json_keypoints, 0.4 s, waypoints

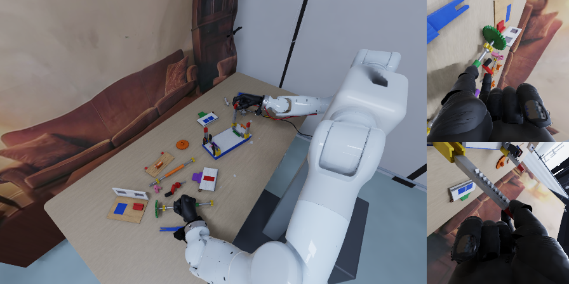R 476 -151 178, 30 95 3, -95 30 3, 11, tips 14 -138 184, 9 -158 186, -6 -136 119, 4 -135 105, 26 -135 103. L 386 423 61, 51 -1 -86, 63 -67 38, 26, tips 16 135 191, 19 171 188, -2 143 106, 14 142 90, 39 133 86. Camera 75 610 843, 39 -54 -75, -81 -59 0
{"right": {"points": [440.1, -266.1, 175.1, 490.2, -156.0, 177.7, 461.1, -147.0, 178.7], "thumb": [13.9, -137.7, 184.2], "index": [8.6, -158.0, 186.1], "middle": [-5.7, -135.9, 118.9], "ring": [4.1, -134.5, 105.0], "little": [25.6, -135.4, 102.9]}, "left": {"points": [325.3, 423.9, 163.9, 401.0, 407.4, 69.4, 371.9, 438.1, 51.9], "thumb": [16.0, 134.8, 190.9], "index": [18.9, 171.4, 188.0], "middle": [-1.5, 142.6, 105.8], "ring": [14.1, 142.3, 89.9], "little": [39.5, 133.3, 86.0]}}

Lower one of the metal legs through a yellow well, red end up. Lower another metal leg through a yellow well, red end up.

{"right": {"points": [435.9, -264.8, 175.0, 480.8, -153.1, 177.8, 461.7, -147.2, 178.5], "thumb": [13.7, -137.7, 184.3], "index": [8.6, -158.2, 186.2]}, "left": {"points": [325.4, 424.0, 163.9, 401.8, 406.6, 69.9, 371.2, 438.9, 51.4], "thumb": [16.8, 135.1, 190.6], "index": [19.0, 171.2, 187.9]}}
